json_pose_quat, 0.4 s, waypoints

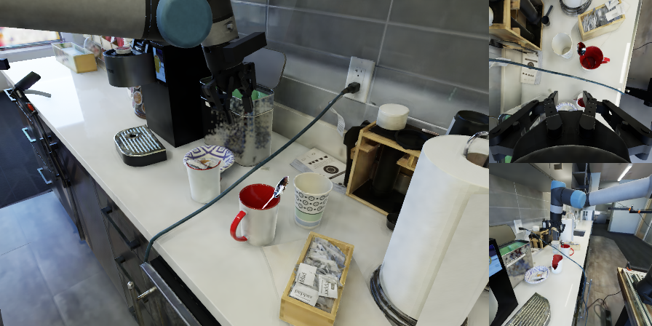R 664 -51 253, 18 -15 -97, -98 -12 -17, 53. Camera 227 -560 545, 56 63 -53, 75 -66 1
{"arm": {"position": [0.664, -0.051, 0.253], "rotation": [0.007, -0.739, 0.664, -0.118], "gripper": 0.053}}

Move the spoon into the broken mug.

{"arm": {"position": [0.625, -0.150, 0.195], "rotation": [-0.060, -0.894, 0.427, -0.120], "gripper": 0.056}}
